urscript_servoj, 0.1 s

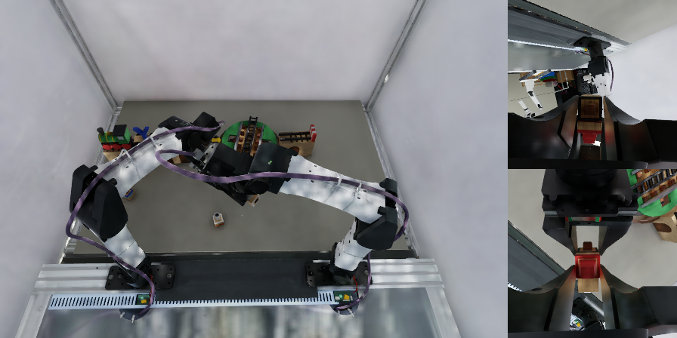R joints 71 92 101 -73 24 10, 171 -8 258, 49 27 -83, 76 -60 26, 31. L joints -35 97 86 -70 42 -84, 195 5 213, -28 -62 -74, 76 -62 22, 32. Camera -184 -23 902, 54 -2 -84, -2 -100 2
servoj([1.2380, 1.6045, 1.7664, -1.2798, 0.4261, 0.1697]) # right
rq_move(161) # right
servoj([-0.6108, 1.6872, 1.4935, -1.2280, 0.7272, -1.4728]) # left
rq_move(160) # left

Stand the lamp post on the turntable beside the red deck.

servoj([1.2392, 1.6051, 1.7636, -1.2531, 0.4244, 0.1614]) # right
rq_move(255) # right
servoj([-0.6110, 1.6832, 1.4979, -1.2379, 0.7124, -1.4810]) # left
rq_move(255) # left
